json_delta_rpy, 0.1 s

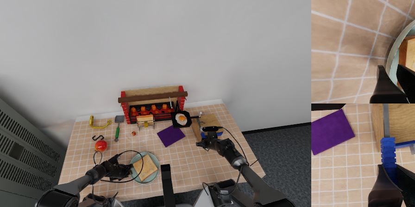R 237 -278 143, 53 2 -85, 1 -100 -2, 18. L 147 174 30, 14 -38 -91, 29 -87 40, 24. Camera -121 14 939, 65 -4 -76, -10 -99 -3

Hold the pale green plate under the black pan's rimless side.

{"right": {"grip": 0.00}, "left": {"position": {"x": 0.3, "y": -0.9, "z": -3.0}}}
